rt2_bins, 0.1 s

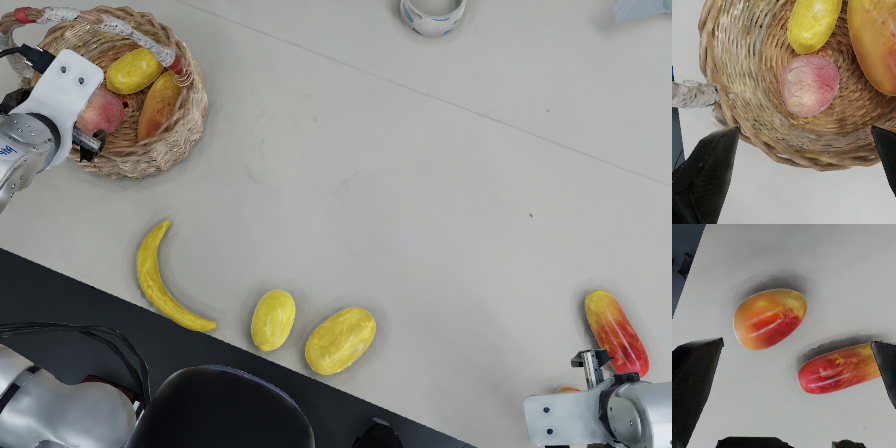R 215 -302 101, 6 5 -100, 88 47 7, 81. L 298 344 140, 51 23 -83, -14 -93 -34, 72. Camera 113 -51 921, 22 9 -97, 37 -93 0

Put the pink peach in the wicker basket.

0 128 128 128 128 128 128 0 124 131 129 124 134 124 30
